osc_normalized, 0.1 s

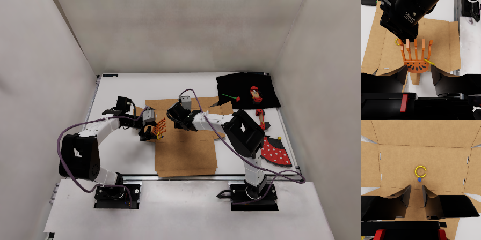R 349 15 59, 69 10 -72, 9 -99 -6, 30. L 269 139 126, 11 -87 -48, -99 -12 -2, 70. Camera -209 2 946, 54 2 -84, 1 -100 -2

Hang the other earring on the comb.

[0.012, 0.003, -0.013, 0.000, 0.003, -0.005, 0.29, 0.000, 0.000, 0.000, 0.000, 0.000, 0.000, 0.35]
